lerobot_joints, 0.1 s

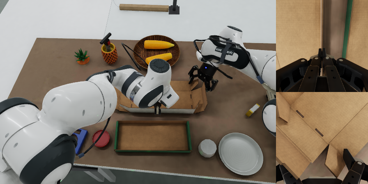R joints 1 36 11 -91 16 112 -131, 595 -177 23, -32 30 -90, 69 73 -1, 86. L joints -44 13 1 -121 0 135 47, 450 22 56, 4 1 -100, -100 -5 -4, 4. Camera -4 16 949, 52 10 -85, 10 -99 -6
{"right_j1.pos": 1.0, "right_j2.pos": 36.0, "right_j3.pos": 10.7, "right_j4.pos": -90.7, "right_j5.pos": 16.1, "right_j6.pos": 112.3, "right_j7.pos": -131.0, "right_grip.pos": 99, "left_j1.pos": -44.0, "left_j2.pos": 13.5, "left_j3.pos": 1.4, "left_j4.pos": -120.6, "left_j5.pos": -0.1, "left_j6.pos": 134.9, "left_j7.pos": 47.0, "left_grip.pos": 4}

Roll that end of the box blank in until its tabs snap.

{"right_j1.pos": 0.8, "right_j2.pos": 35.8, "right_j3.pos": 10.7, "right_j4.pos": -91.0, "right_j5.pos": 16.3, "right_j6.pos": 112.8, "right_j7.pos": -131.1, "right_grip.pos": 98, "left_j1.pos": -43.7, "left_j2.pos": 15.9, "left_j3.pos": 1.1, "left_j4.pos": -119.8, "left_j5.pos": -1.4, "left_j6.pos": 136.6, "left_j7.pos": 47.5, "left_grip.pos": 0}
